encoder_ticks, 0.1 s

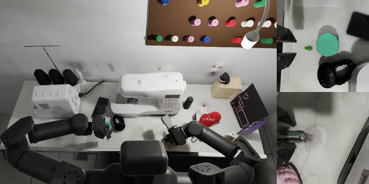R joints -34 -59 55 -125 -122 60 -67, 292 -181 25, 16 8 -98, 50 -87 1, 50. L joints -91 72 -110 -139 158 15 76, 261 206 103, 0 0 -100, 10 -99 0, 25. Camera -15 13 1243, 46 1 -89, 5 -100 1
1663,1373,2672,627,659,2734,1282,50,1013,2867,792,471,3842,2222,2908,25

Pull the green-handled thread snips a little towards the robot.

1666,1380,2675,638,673,2736,1292,47,1013,2867,792,471,3842,2222,2908,25
